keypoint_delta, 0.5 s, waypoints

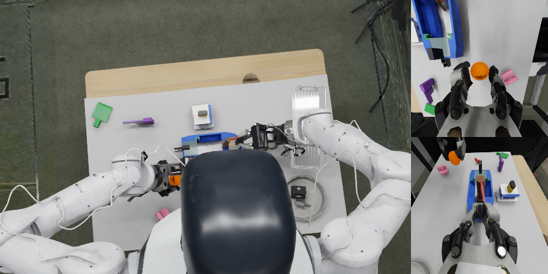R 103 1525 238, -92 38 -10, -11 0 99, 11. L -90 1521 125, 46 89 4, 9 0 -100, 39. Camera 1625, 0 99 16, 100 0 0

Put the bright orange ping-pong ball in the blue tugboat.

R499501500499497511501497490 L549491526499500540506499463
